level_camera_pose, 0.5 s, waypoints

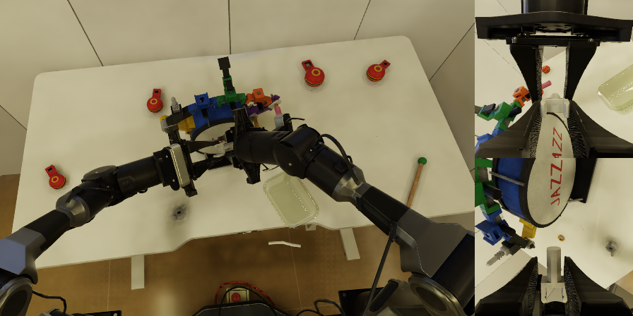R -23 641 333, -54 73 42, 21 60 -77, 27. L -51 639 320, 88 21 43, 24 59 -77, 26. Camera 868, 0 90 43, 100 1 0
R494660333446573542521560423027 L487660330588521543524559423026

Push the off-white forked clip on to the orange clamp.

R497657331447574541522559423028 L488660330588521543524559423000
